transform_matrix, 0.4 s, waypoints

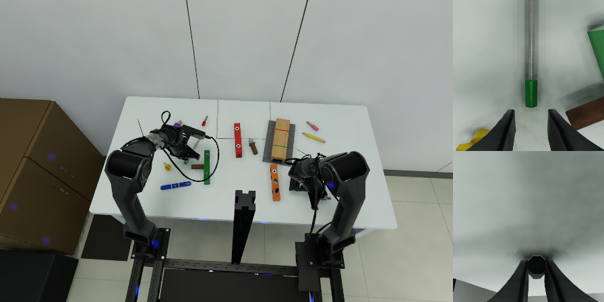R 197 -340 16, -11 -61 -78, 98 -20 1, 13. L 330 227 57, 9 -3 -100, -36 -93 0, 27. Camera -179 21 1016, 49 3 -87, 4 -100 -1
right matrix: 0.164 0.980 -0.113 0.197 0.765 -0.199 -0.612 -0.340 -0.623 0.014 -0.782 0.016; gripper: 0.013
left matrix: 0.930 -0.357 0.091 0.330 -0.355 -0.934 -0.034 0.227 0.097 -0.001 -0.995 0.057; gripper: 0.027

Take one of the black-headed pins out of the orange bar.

right matrix: 0.162 0.980 -0.114 0.196 0.762 -0.198 -0.616 -0.340 -0.627 0.012 -0.779 0.017; gripper: 0.028
left matrix: 0.930 -0.357 0.091 0.330 -0.355 -0.934 -0.034 0.227 0.097 -0.001 -0.995 0.056; gripper: 0.028
